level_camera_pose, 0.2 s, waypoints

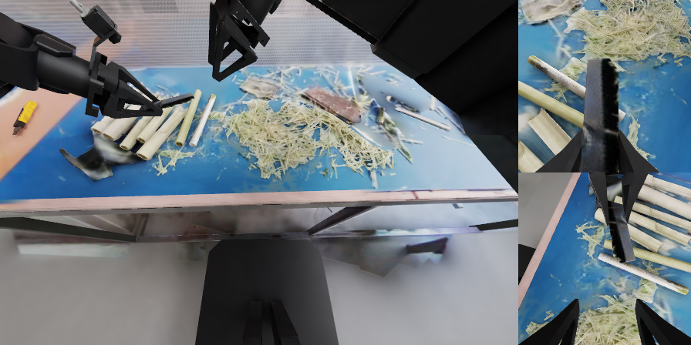R -78 129 300, -64 74 -18, -29 -2 96, 52. L -222 194 276, 62 73 29, 42 0 -91, 29. Base. Camera 305, -1 86 50, 100 1 0
R480532325436574482471498596052 L444549319562573529542500409029 B500500500

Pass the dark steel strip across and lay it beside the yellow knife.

L438549320559573535551500414000
